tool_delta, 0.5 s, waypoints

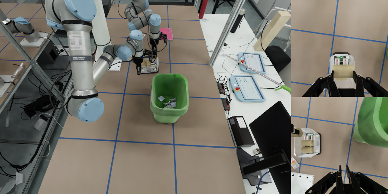R -57 816 786, 0 100 0, 9 0 -100, 20. L 64 853 1034, 0 100 0, 8 0 -100, 61. Camera 1021, -1 82 57, 100 1 0

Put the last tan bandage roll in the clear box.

R500500500500500500499 L501500543500500500488
